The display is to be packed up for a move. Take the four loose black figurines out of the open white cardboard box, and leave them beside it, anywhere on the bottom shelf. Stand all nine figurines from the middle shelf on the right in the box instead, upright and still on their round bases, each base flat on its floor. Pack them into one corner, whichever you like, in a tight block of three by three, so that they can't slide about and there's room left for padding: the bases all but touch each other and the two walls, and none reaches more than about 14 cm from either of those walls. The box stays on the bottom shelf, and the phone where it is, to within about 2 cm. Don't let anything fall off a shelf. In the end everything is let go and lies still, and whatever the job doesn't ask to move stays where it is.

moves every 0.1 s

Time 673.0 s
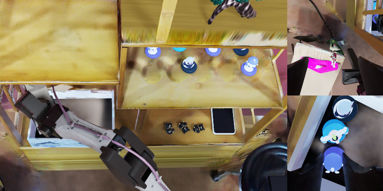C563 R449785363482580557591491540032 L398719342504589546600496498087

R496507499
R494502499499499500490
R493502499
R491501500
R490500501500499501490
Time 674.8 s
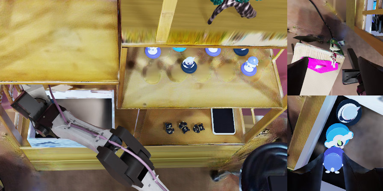C563 R446786364482580557591491541032 L398719342504589546600496498087

R500500499499500500514
R500500499499500500507
hold
R500496500
R500494502
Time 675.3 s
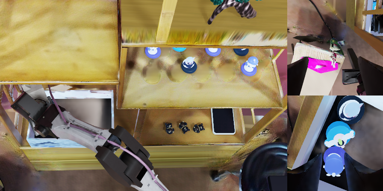C563 R446788363482581556591492541039 L398719342504589546600496498087

R500494502
R500494502
R501484501503500502500
R502475499503500504500
R502460499505500506500
R501446500507500509500
R502445503507501510500
R505452506506501508500
R511470505502501504500
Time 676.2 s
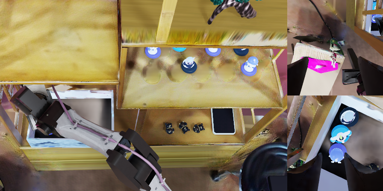C563 R445773363475576560591498541039 L398719342504589546600496498087

R516481505499501501500
R524488501495500497500
R531486502492500495500
R535485502490499494500
R532482504490498496500
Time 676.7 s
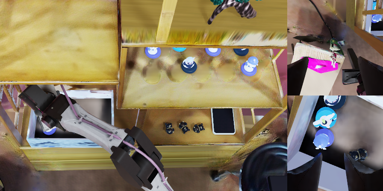C563 R456775361485586548591492541039 L398719342504589546600496498087

R520482504494497499500
R515485504496496500500
R515488502495496499500
R518490502494496497500
R518492505495497498500
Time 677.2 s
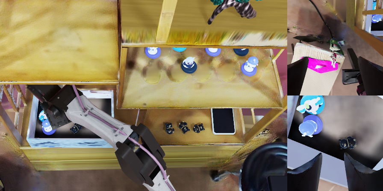C563 R463773360489592538589492544039 L398719342504589546600496498087

R516496507496498498500
R515500504496498498500
R512501504497498498500
R512503504496497497500
R512503504496498497500
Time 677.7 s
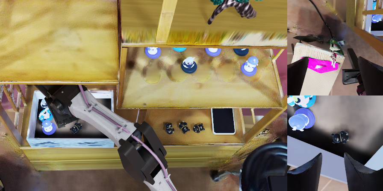C563 R468773360493594534589491545039 L398719342504589546600496498087

R512505505496498497500
R511506505497498498500
R508505505
R507504505
R506504504
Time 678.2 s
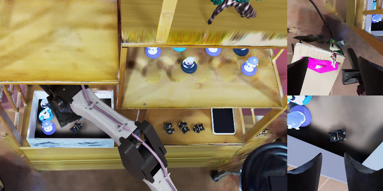C563 R469773360493595531588491546039 L398719342504589546600496498087

R506504504
R506504504
R506504504
R505504503
R503504502
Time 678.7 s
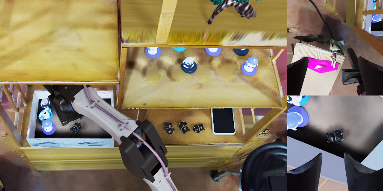C563 R470773361493595531588491547039 L398719342504589546600496498087

R502504500
R501504499
R501503499
R501503499
R501503499
R501503499
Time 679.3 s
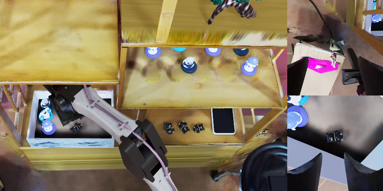C563 R471773361494595531588491547039 L398719342504589546600496498087

R501502500
hold
hold
hold
hold
R503504497499500499521
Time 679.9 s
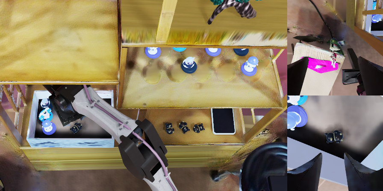C563 R471774361494595530588490547043 L398719342504589546600496498087

R505508495498500497521
R504512496498500498513
R501514499
R500519501500500500500
R500522502
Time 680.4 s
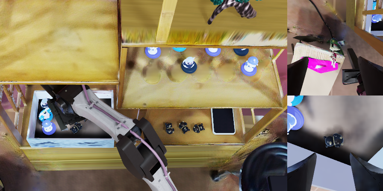C563 R471780361495595530587490547059 L398719342504589546600496498087

R501521501500500500500
R501517500
R500513500
R500510501
R500509501501500500500
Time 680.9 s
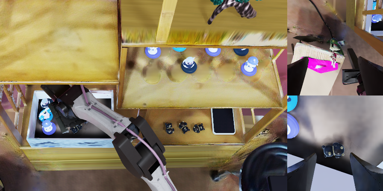C563 R471787361494595530588490547059 L398719342504589546600496498087

R500509500
R500509500
R500508500
R500506500
R500503499
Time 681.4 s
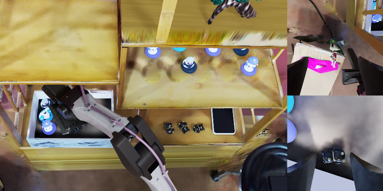C563 R471790361494595530588490547059 L398719342504589546600496498087

hold
hold
hold
R500500500500500500464
R500500500500500500464
R500500500500500500479
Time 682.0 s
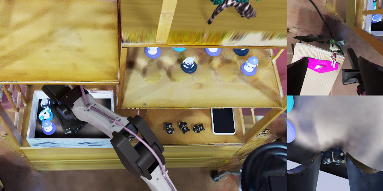C563 R471790361494595530588490547044 L398719342504589546600496498087

R500500500500500500481
R500500500500500500481
R500500500500500500481
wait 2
R500487500502500502490
R500475499504500505490
R501462494506499506490
R502449490508499508490
R499437489513499510490
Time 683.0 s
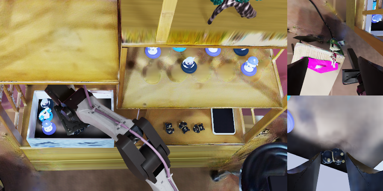C563 R474786359492594532588491547044 L398719342504589546600496498087

R498433486516500512490
R502439481518501511490
R509447479519502509490
R518454479522503509490
R523458481524502510490
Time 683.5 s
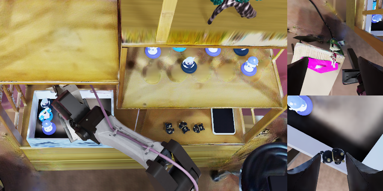C563 R476769351478583552588494547044 L398719342504589546600496498087

R528466478522499510490
R531473476520496509490
R534484474516493507490
R533491473514490506490
R531495473513489506490
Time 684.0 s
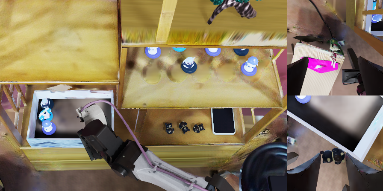C563 R490764341464566566585495552044 L398719342504589546600496498087

R530498474511488506490
R530499475509488506490
R531500481509490507490
R532501486509492507490
R533502492508494506490
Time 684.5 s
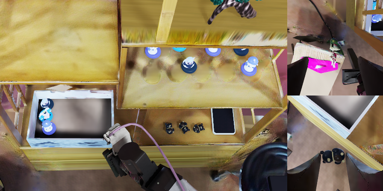C563 R505768333453555569580495559044 L398719342504589546600496498087

R533503495507495505490
R533505500506497504490
R533508501504498503490
R530510501503498502490
R528512502501498502490
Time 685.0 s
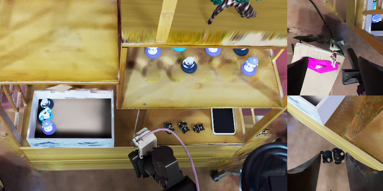C563 R522773335455550574584496554044 L398719342504589546600496498087

R527513503500498502490
R525513504499498502490
R521511506500497502490
R519510509501497503490
R517509513501496503490
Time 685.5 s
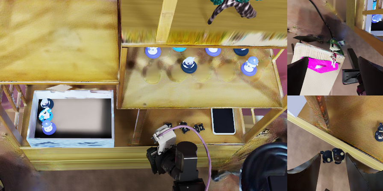C563 R537780341461552576588499547044 L398719342504589546600496498087

R514508515501495502490
R509503519502493502490
R507497524504492501490
R503488529506492500490
R500479535509491499490
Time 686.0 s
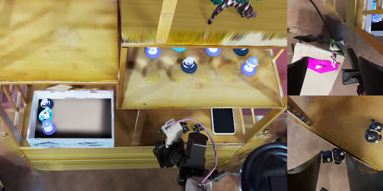C563 R542787347457555572587502550044 L398719342504589546600496498087

R497478535509491498490
R495480533507491498490
R493485531505491498490
R493489529504492498490
R491491524503492498490
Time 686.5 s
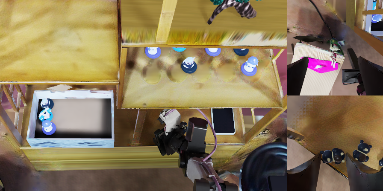C563 R541787356454556568583500556043 L398719342504589546600496498087

R492492521504494498490
R494491520505495499490
R495493518505496499490
R496492518505496500490
R495492517506497500490
